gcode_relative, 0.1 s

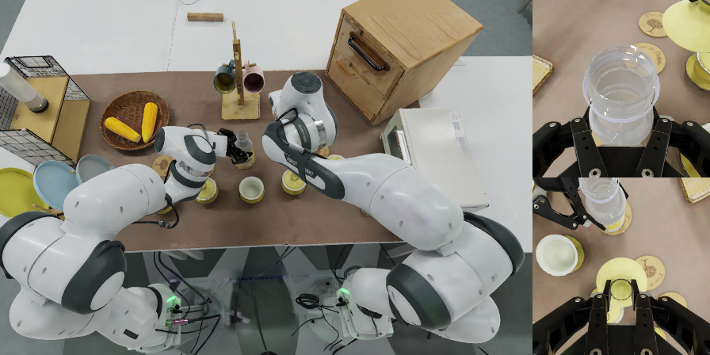R 478 -84 180, 9 15 -99, 88 -48 1, 28. L 518 26 98, 29 -65 -71, -91 -42 1, 63. Camera 12 -26 1025, 38 -2 -92, -4 -100 0

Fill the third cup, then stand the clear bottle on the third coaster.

T1 G91 G1 X0.0 Y0.0 Z0.0 A0.0 B0.0 C0.0 S0.2
T2 G91 G1 X-0.3 Y-0.1 Z-0.1 A0.1 B0.1 C-0.1 S22.9
